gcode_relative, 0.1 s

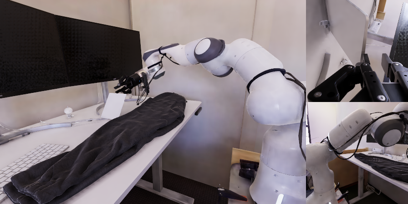R 765 -143 153, 35 88 -32, -8 36 93, 26. Camera 148 534 297, 47 -85 -25, -88 -47 -4

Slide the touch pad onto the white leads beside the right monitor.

G91 G1 X0.0 Y0.0 Z0.0 A0.1 B0.3 C0.1 S26.7
